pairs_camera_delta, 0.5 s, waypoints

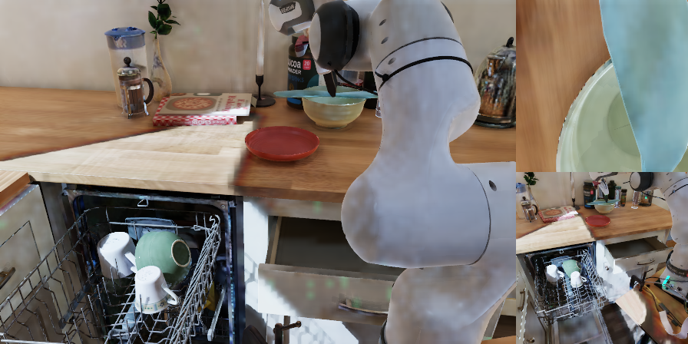R 216 -236 1205, 30 81 50, 20 -57 80, 51. Camera 459, 0 -89 -46

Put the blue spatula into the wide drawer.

position x=+9 y=+8 z=+16 rotation rx=+0.6 ry=+0.3 rz=+0.0 grip=-1
